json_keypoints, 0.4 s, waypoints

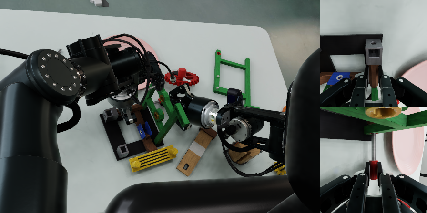R 431 -111 27, 60 43 -68, 68 18 71, 15. L 404 10 32, 10 -23 -97, 97 24 4, 19. Camera 3 203 857, 42 -30 -85, -15 -95 27
{"right": {"points": [359.6, -163.1, 108.3, 419.2, -114.3, 14.7, 442.8, -108.2, 39.3]}, "left": {"points": [391.5, 37.3, 148.1, 422.6, 15.0, 32.7, 384.7, 5.5, 30.9]}}

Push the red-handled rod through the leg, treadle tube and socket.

{"right": {"points": [354.3, -149.2, 108.1, 417.1, -96.6, 19.8, 430.8, -93.0, 34.0]}, "left": {"points": [389.5, 38.1, 146.9, 413.9, 12.6, 31.6, 390.2, 6.7, 30.4]}}
